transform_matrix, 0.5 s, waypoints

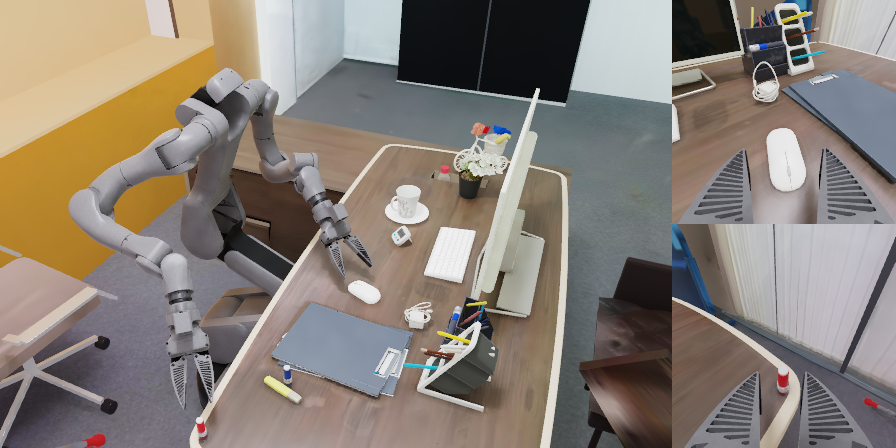R 264 -701 90, 51 -66 -56, -80 -60 -1, 54. L 456 -73 72, 67 -45 -59, -56 -83 0, 94. Camera 901 -1460 1240, -29 77 -56, 94 35 0
right matrix: 0.330 -0.797 0.506 0.264 -0.453 -0.604 -0.656 -0.701 0.828 -0.012 -0.561 0.090; gripper: 0.054
left matrix: 0.492 -0.556 0.670 0.456 -0.325 -0.831 -0.452 -0.073 0.808 0.005 -0.590 0.072; gripper: 0.094

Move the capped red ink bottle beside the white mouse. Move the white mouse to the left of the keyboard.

right matrix: 0.340 -0.799 0.496 0.283 -0.459 -0.602 -0.654 -0.729 0.821 -0.006 -0.571 0.031; gripper: 0.055
left matrix: 0.483 -0.566 0.669 0.489 -0.333 -0.825 -0.457 -0.094 0.810 -0.002 -0.586 0.020; gripper: 0.095
